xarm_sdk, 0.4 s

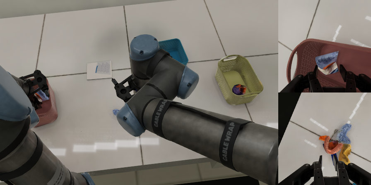R 426 7 100, 1 0 -100, 81 58 1, 33. L 496 463 37, 38 11 -92, -79 -48 -38, 60. Camera 8 -11 855, 53 5 -85, 3 -100 -4
right.set_servo_cartesian([426.2, 7.3, 100.0, 179.7, 0.0, 125.8])
right.set_gripper_position(319)
left.set_servo_cartesian([496.4, 462.7, 37.0, -157.5, -5.3, -61.1])
left.set_gripper_position(586)

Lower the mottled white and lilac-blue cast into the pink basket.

right.set_servo_cartesian([423.3, 10.3, 97.9, 179.7, 0.0, 125.7])
right.set_gripper_position(323)
left.set_servo_cartesian([496.3, 462.6, 35.4, -157.5, -5.3, -61.1])
left.set_gripper_position(713)
